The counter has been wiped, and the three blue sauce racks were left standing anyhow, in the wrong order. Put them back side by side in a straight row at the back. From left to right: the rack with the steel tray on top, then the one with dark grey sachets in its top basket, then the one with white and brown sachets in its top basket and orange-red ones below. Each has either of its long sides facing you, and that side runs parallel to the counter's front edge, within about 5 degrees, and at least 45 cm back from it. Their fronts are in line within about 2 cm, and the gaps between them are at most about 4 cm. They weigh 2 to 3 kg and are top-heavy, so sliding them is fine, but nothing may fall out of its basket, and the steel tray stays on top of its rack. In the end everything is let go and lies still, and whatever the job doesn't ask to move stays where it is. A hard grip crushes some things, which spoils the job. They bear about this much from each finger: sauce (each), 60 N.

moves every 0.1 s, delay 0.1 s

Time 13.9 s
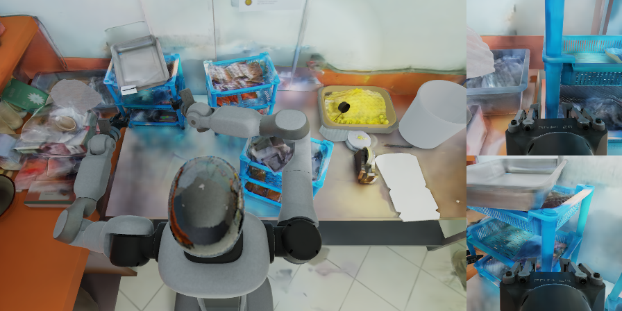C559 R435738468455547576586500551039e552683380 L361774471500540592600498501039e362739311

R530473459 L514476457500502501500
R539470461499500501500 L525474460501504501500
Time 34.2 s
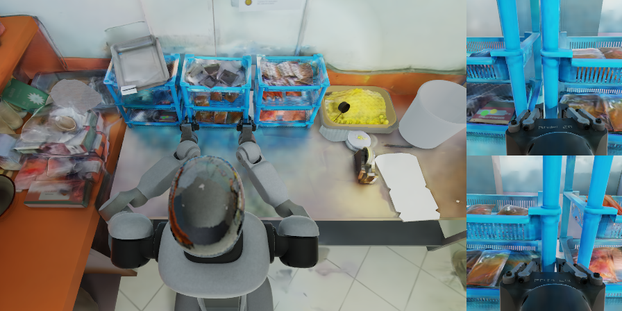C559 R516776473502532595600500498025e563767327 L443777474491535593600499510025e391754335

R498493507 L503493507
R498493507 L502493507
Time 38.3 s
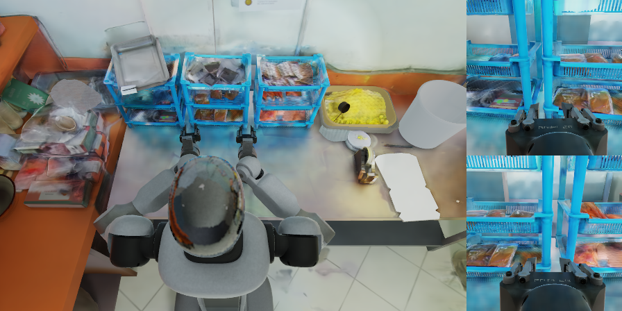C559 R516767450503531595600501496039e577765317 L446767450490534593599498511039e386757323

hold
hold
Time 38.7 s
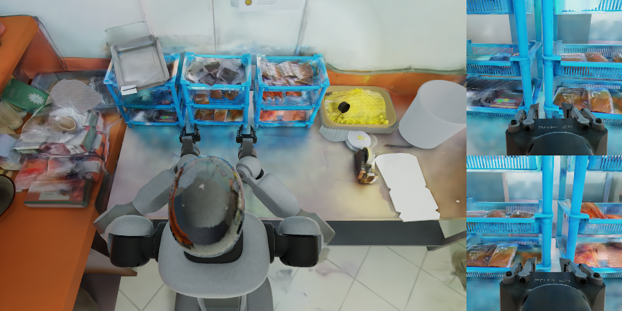C559 R516767450503531595600501496039e577765317 L446767450490534593599498511039e386757323

hold
hold
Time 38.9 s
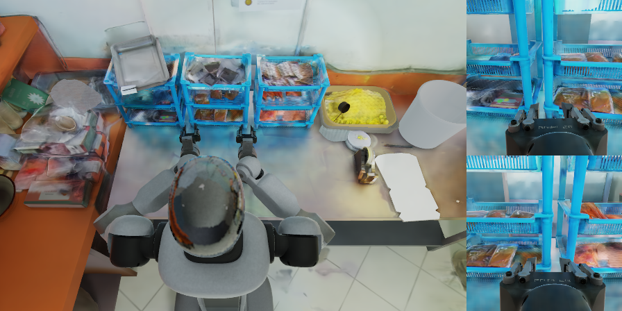C559 R516767450503531595600501496039e577765317 L446767450490534593599498511039e386757323

hold
hold
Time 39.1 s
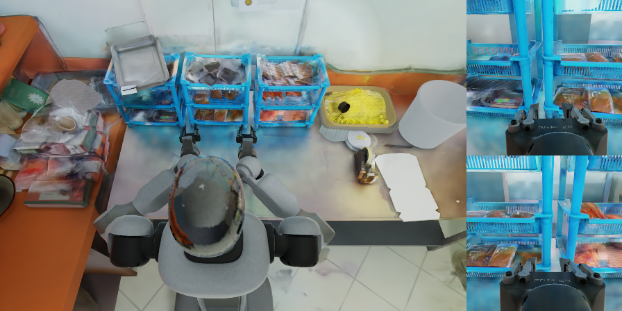C559 R516767450503531595600501496039e577765317 L446767450490534593599498511039e386757323

hold
hold
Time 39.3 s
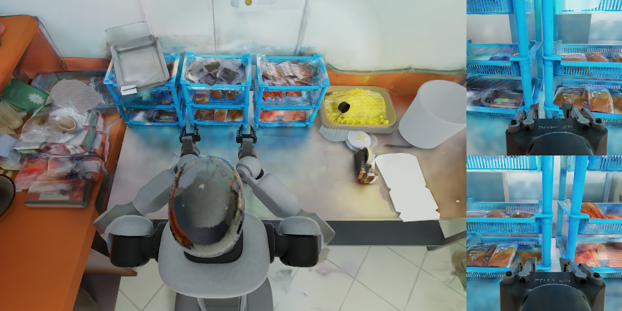C559 R516767450503531595600501496039e577765317 L446767450490534593599498511039e386757323

hold
hold
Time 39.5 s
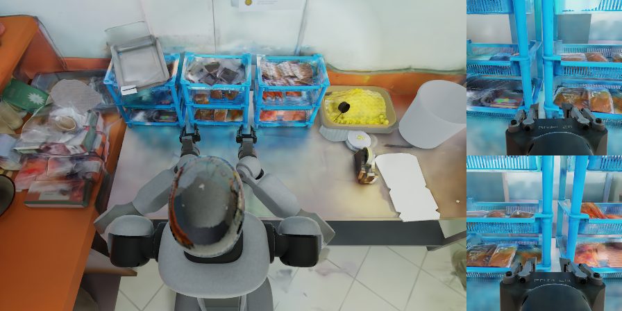C559 R516767450503531595600501496039e577765317 L446767450490534593599498511039e386757323

done
